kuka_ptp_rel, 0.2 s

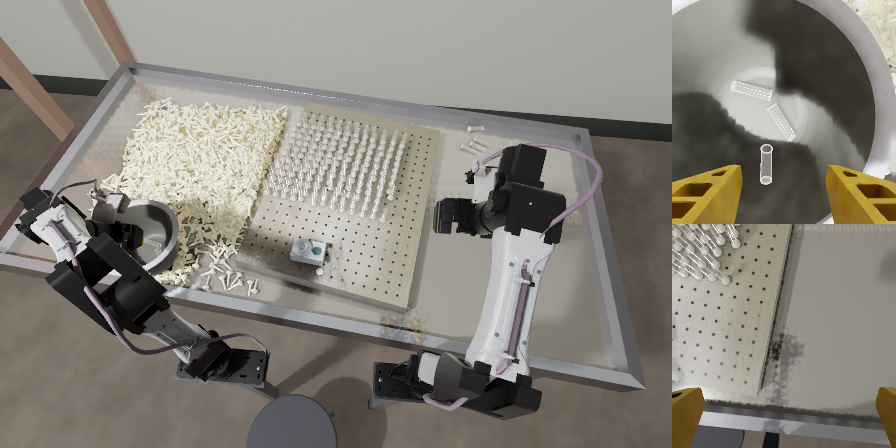R joints -12 77 98 -85 -5 -11, 272 -272 351, 45 0 -89, 1 -100 1, 94. L joints 56 101 80 -59 22 53, 254 497 172, 41 -7 -91, 0 -100 8, 44. Camera -103 -25 958, 49 2 -87, 8 -100 2

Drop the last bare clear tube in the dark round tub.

L: PTP_REL {A1 -0.05, A2 -0.53, A3 5.58, A4 -6.60, A5 -0.03, A6 -0.06}
L: GRIP(44.9)
